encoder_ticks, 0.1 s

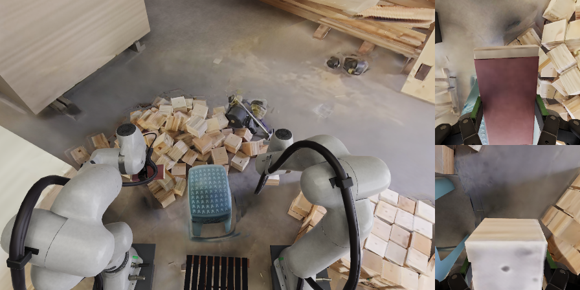R joints 28 5 -16 -150 2 155 11, 424 -303 59, 0 -1 -100, 3 -100 1, 87. L joints 18 -25 -35 -158 -21 135 -92, 359 293 164, 0 -1 -100, 100 9 0, 71. Camera -180 -15 1244, 54 -1 -84, 0 -100 2
2366,2108,1862,337,2069,3816,2168,87,2253,1762,1655,247,1811,3587,1003,71

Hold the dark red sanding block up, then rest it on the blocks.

2404,2048,1896,302,2052,3799,2238,47,2255,1755,1655,240,1814,3587,991,31
